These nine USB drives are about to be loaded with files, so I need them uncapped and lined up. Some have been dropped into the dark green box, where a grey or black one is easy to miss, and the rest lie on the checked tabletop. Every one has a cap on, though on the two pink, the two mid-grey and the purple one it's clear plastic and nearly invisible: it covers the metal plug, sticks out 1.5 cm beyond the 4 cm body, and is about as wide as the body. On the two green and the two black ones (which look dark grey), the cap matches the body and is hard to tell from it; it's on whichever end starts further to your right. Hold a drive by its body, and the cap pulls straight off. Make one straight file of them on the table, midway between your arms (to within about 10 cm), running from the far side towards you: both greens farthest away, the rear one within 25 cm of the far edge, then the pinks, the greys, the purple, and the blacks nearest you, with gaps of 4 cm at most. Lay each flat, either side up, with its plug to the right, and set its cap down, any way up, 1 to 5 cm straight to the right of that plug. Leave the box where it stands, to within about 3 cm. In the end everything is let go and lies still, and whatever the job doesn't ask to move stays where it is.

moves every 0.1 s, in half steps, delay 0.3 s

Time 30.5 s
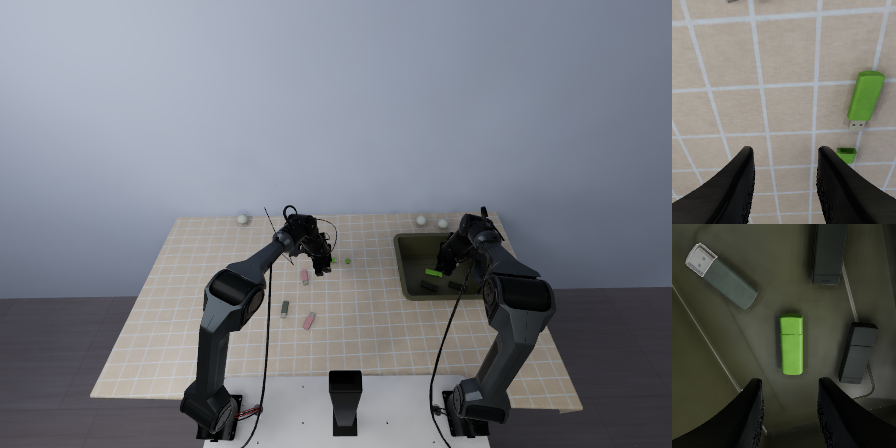C551 R580698369489599508464503407033 L492696366525597502503497600033

R505522498 L505514496
R501516498 L503512495
R499510497 L500514496
R498508499 L500512496
R498508499 L502512497
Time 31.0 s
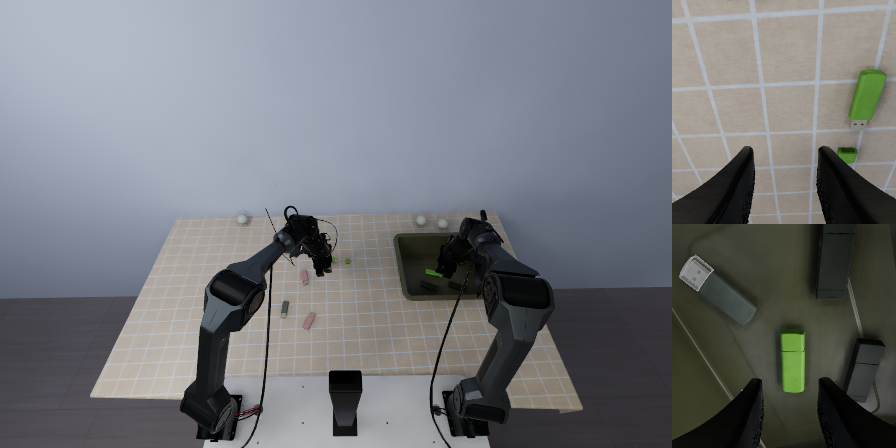C551 R582701369490599507464503407033 L493697366525597503503496600033

R498508499 L502510497
R498508499 L502510497
R498508499 L502510497
R498506499 L502510497
R498504499 L502510497
L499510497
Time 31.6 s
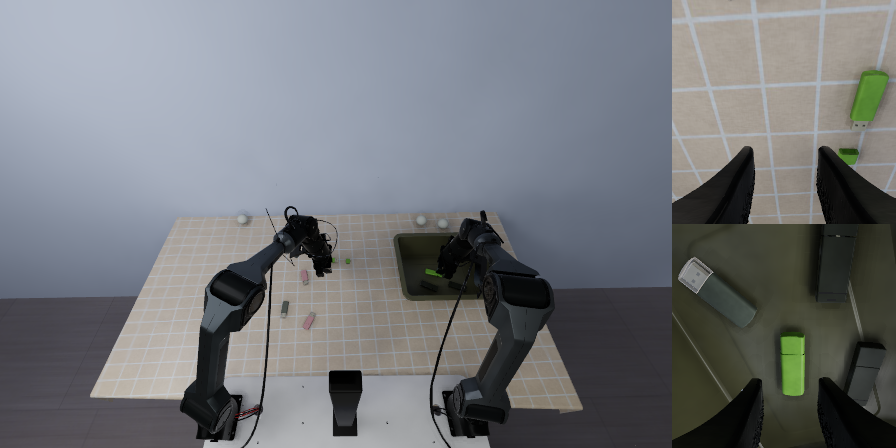C551 R582702369490599508465504406033 L493697366525597503503497600033

L499508497
L498508499
L500506500
L500506500
L500504500
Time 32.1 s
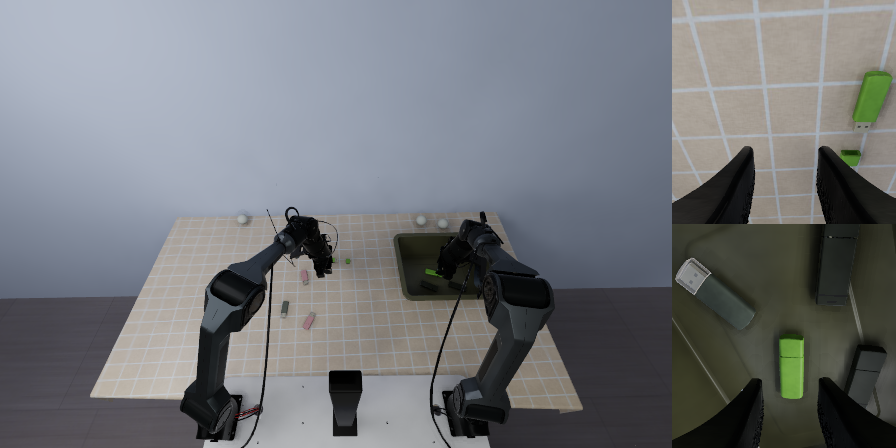C551 R582702368490599508465504406033 L493698365524597502503497600033

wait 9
R511512497
R522522494
R522520494
R516522495
R513522498
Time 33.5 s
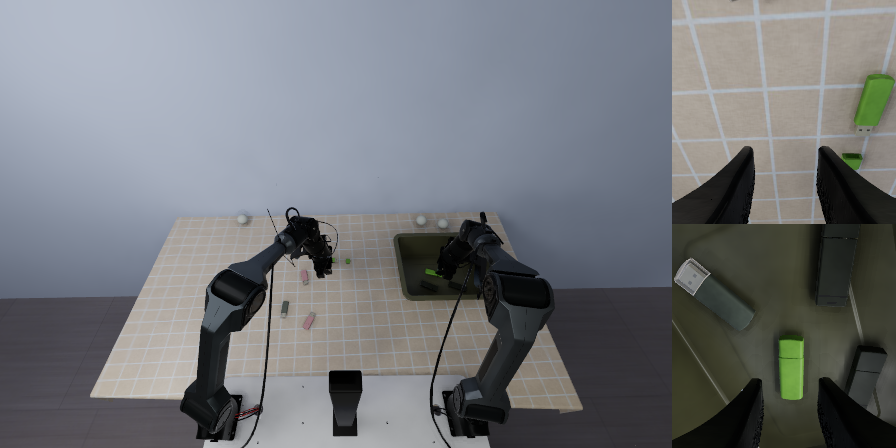C551 R583704368490599508465503406033 L493698365524597502503497600033

R510524499
R509522500
R507516499
R504514500
R504516500
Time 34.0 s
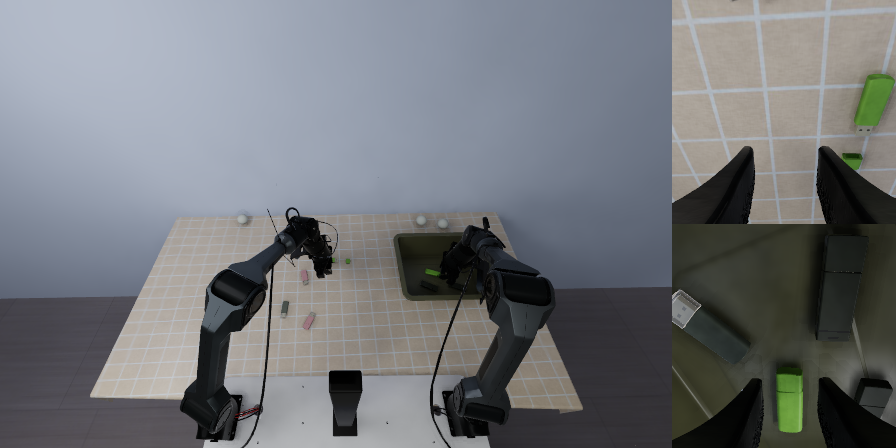C551 R586708367490599507465503406033 L493698365524597502503497600033

R502518501
R502512501
R502506501
hold
hold
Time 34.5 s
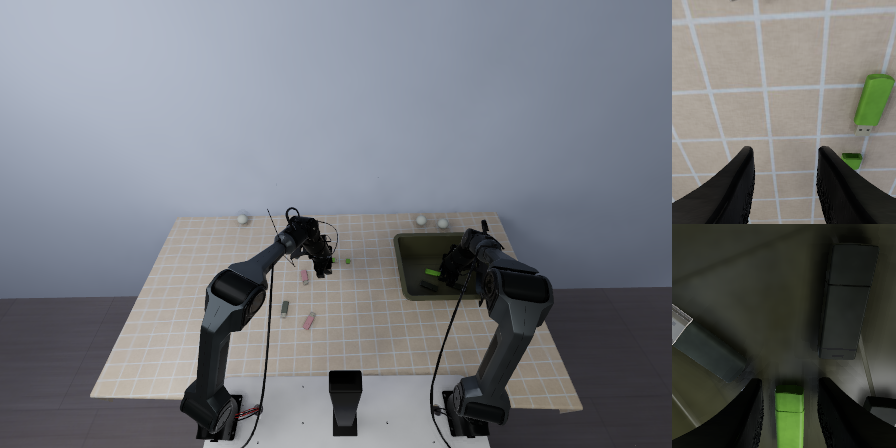C551 R586712367490599508465503406033 L493698365524597502503497600033

hold
R502500501500500500466 L501500498499500502509
R502500501500500500466 L500500500499500502509
R500500500500500500481
R500500500500500500484
R500500500500500500484
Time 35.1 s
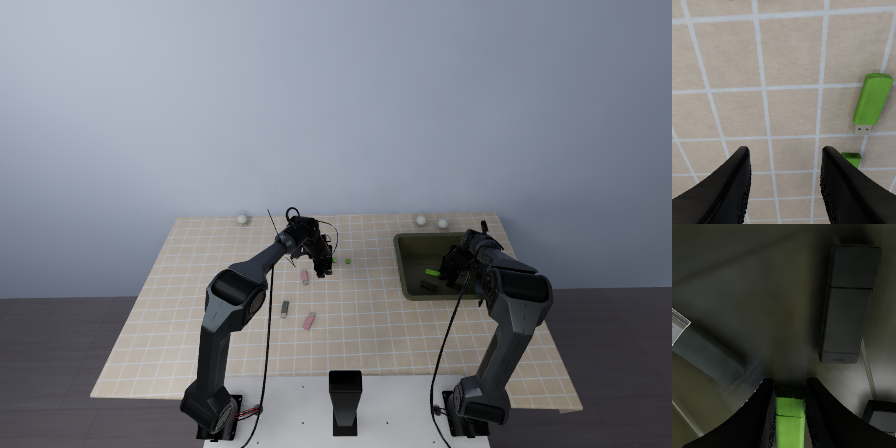C551 R586712367490599508465504406016 L493698366524597503503497600041

R500500500500500500484
R501474498
R502448497
R498422496502498501490
R493404496502496501490
R489400496501494503490
R468410496501492503490
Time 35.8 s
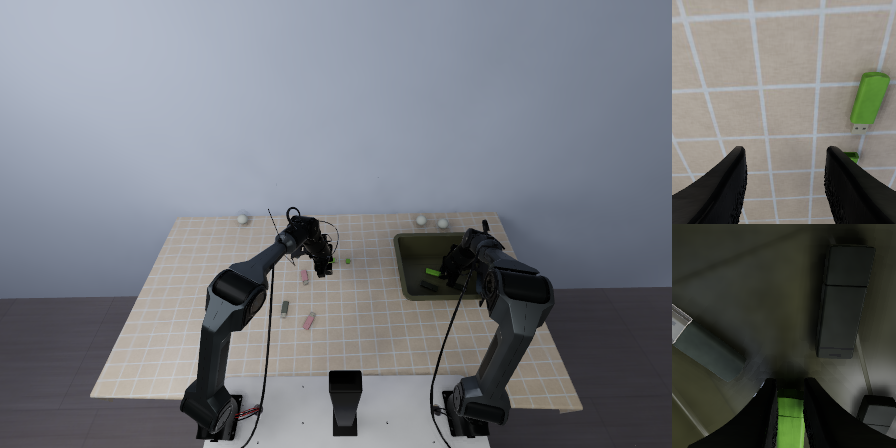C551 R586708367489599508466503406016 L493698366524597503503496600041

R448420494501492503490
R434426495501492503490
R420440496500492504490
R412452496502492505490
R408460496502492505490
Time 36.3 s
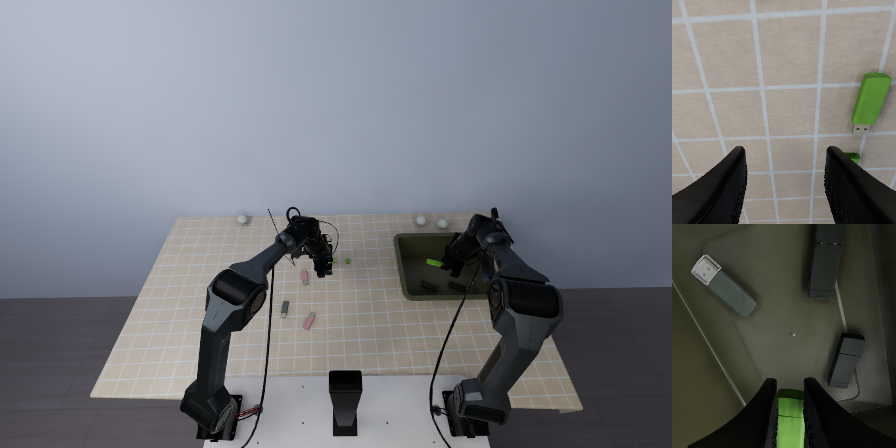C551 R580692367487599508470504405016 L493698366524597503503497600041

R434470499501496503490
R434472499502496504490
R427474500502494505490
R413476499502494505490
R431478500502496505490
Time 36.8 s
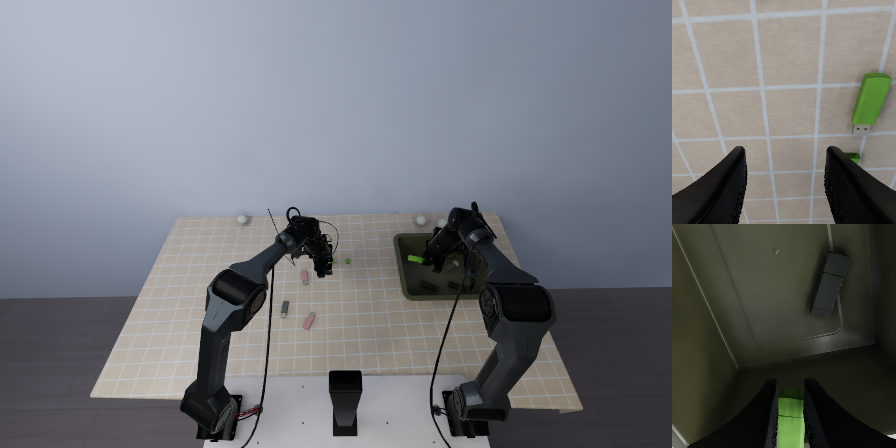C551 R565687366484598507476503403016 L493698366524597503503497600041

R430484497500496504490
R425488499500494504490
R410490500500494504490
R432492498
R432498498498496503490
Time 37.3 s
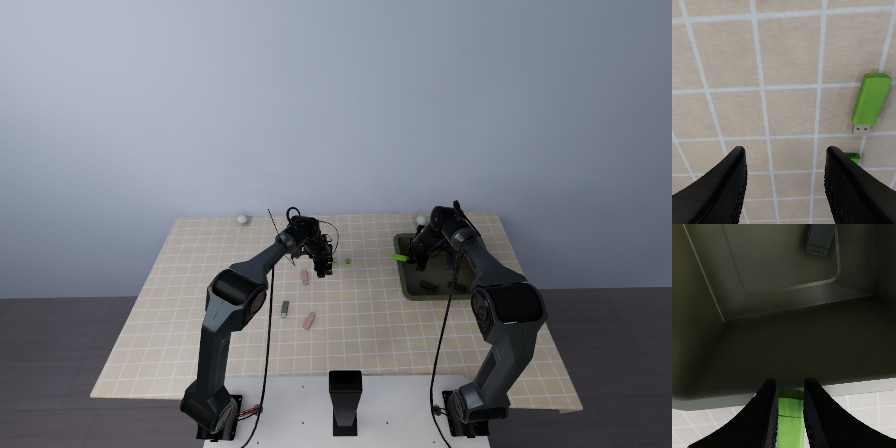C551 R549685367481598508481504402016 L493698366524597503503497600041

R426504501500496504490
R413508503500494504490
R432504503502496505490
R434508504502496505490
R430516506503496506490
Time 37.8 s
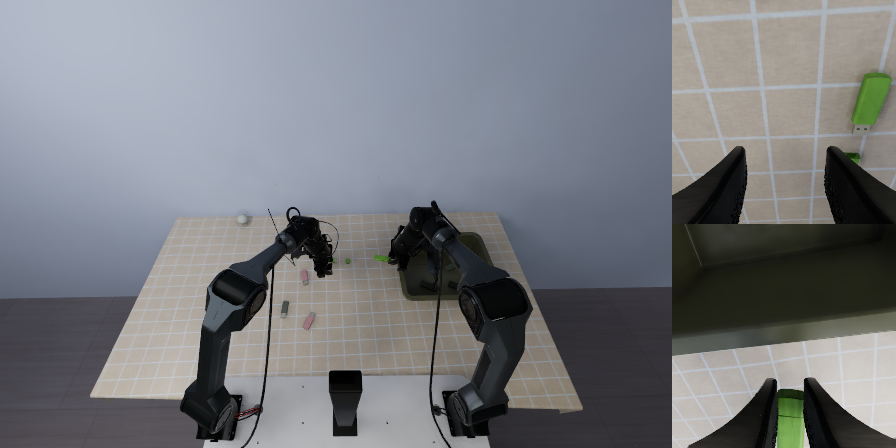C551 R536687366479598505485502401016 L493698366524597503503497600041

R418524506504494505490
R437516506504496505490
R439522507504496505490
R436530507503496506490
R428542510503496506490
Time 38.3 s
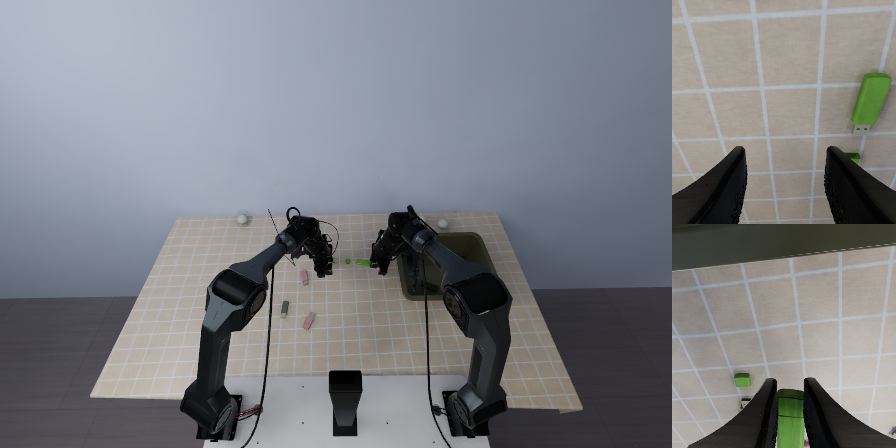C551 R523693365476597504490502400016 L493698366524597503503497600041

R427546507503496506490
R433542505503496506490
R441534506504498505490
R459516507
R467510506 L503512499
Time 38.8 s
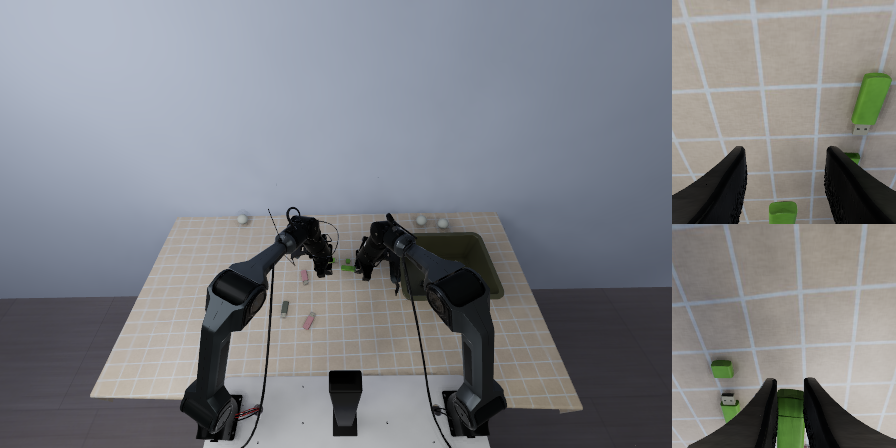C551 R511703366474596503494502400016 L493698366524597503503497600041

R471508507 L505522498
R471508507 L507530499
R472506505 L508530498
R477500503 L509522500
R484494505 L509520500
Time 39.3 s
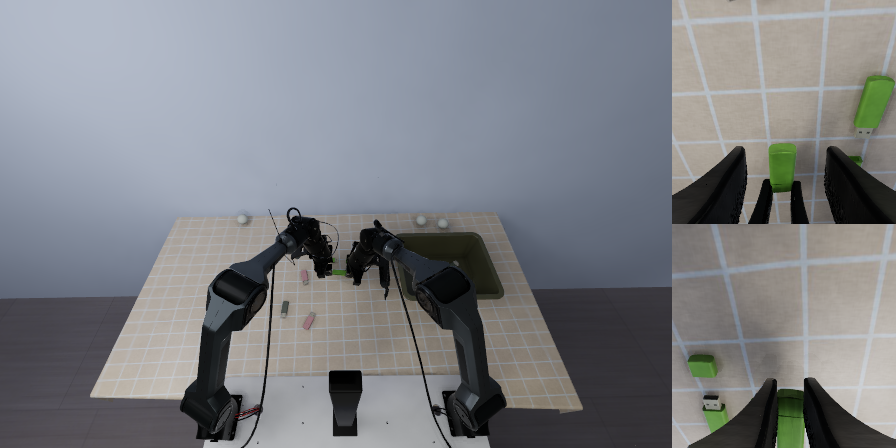C551 R506708366473596504495502400016 L493700365523597502503498600041

R488492505 L509520500
R488490505 L509522500
R488490505 L510522499
R489490503 L508516498
R489490503 L506512497
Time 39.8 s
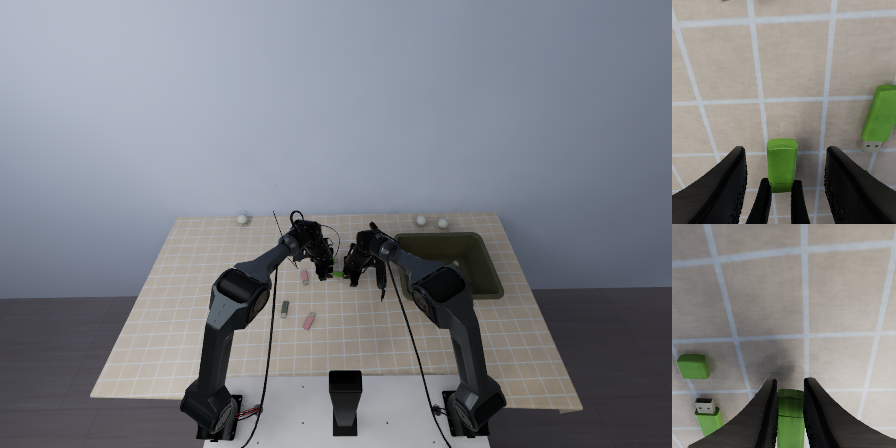C551 R505710366473596504495502400016 L494704366523597502503498600041

R489490503 L505506498
R489490503 L505506498
R489490503 L505504498
R492490502 L505504498
R495492502 L505504498
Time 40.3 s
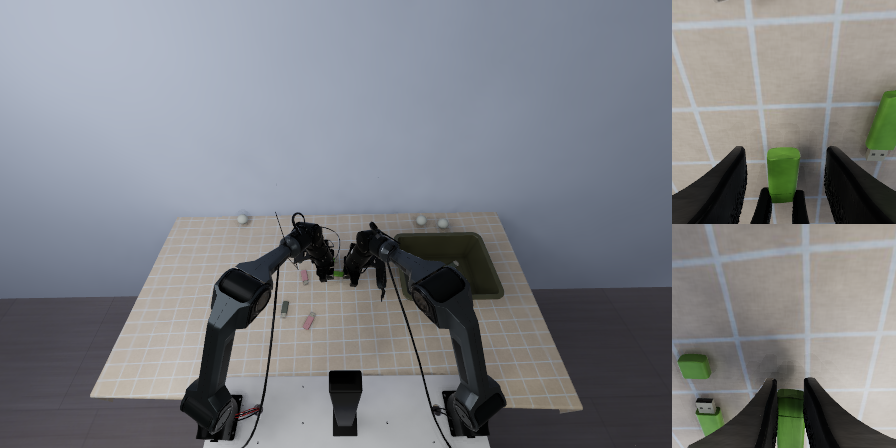C551 R504710366473596504494503400016 L494705365523597502503498600041

R495494502 L505504498
R496494502 L505504498
R497494501 L505504498
R497496501 L505502498
R497496501
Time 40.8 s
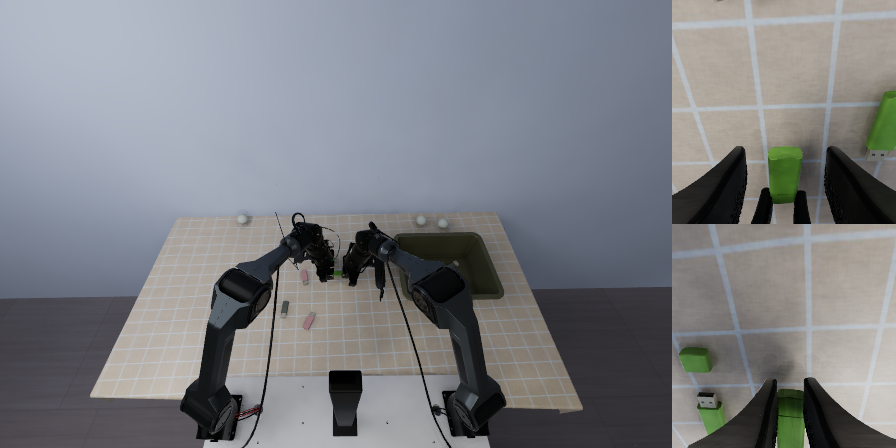C551 R504709366473596505494503400016 L494706365523597502502498600041

R497496501
R497496501
R497496501
R497496501
R498496499
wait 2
L500502500500500500460
L500500500500500500460
L500500500500500500473
